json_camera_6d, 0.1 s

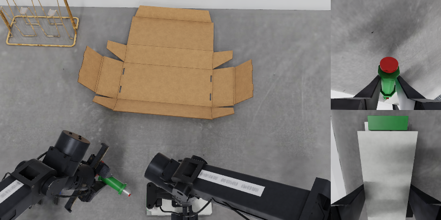R 46 234 805, 0 45 89, -1 -89 45, 60. L -146 173 786, 42 24 88, 53 -85 -2, 22. Camera 853, 1 -45 -89
{"right": {"position": [0.046, 0.234, 0.805], "rotation": [-1.000, 0.007, -0.008, -0.010, -0.892, 0.452], "gripper": 0.060}, "left": {"position": [-0.146, 0.173, 0.786], "rotation": [-0.737, -0.477, 0.479, 0.532, -0.847, -0.025], "gripper": 0.022}}

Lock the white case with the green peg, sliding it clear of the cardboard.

{"right": {"position": [0.045, 0.237, 0.802], "rotation": [-1.000, -0.001, -0.015, -0.006, -0.885, 0.466], "gripper": 0.048}, "left": {"position": [-0.153, 0.191, 0.787], "rotation": [-0.834, -0.301, 0.462, 0.399, -0.908, 0.128], "gripper": 0.000}}
